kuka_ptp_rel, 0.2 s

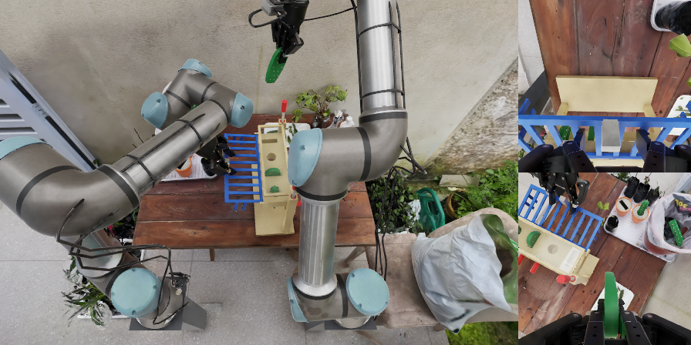R joints 94 -59 27 -54 -81 64, 620 -87 467, -9 15 -98, 87 50 0, 16. L joints 55 -81 92 58 -244 -134, 375 64 258, 3 -55 -83, 100 7 -1, 64. Camera -134 -17 1036, 52 0 -85, 0 -100 0

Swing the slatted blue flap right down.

R: PTP_REL {A1 0.02, A2 0.08, A3 -0.15, A4 -0.01, A5 -0.02, A6 -0.04}
R: GRIP(15.1)
L: PTP_REL {A1 2.73, A2 2.42, A3 7.16, A4 -16.61, A5 9.02, A6 -3.08}
L: GRIP(63.6)
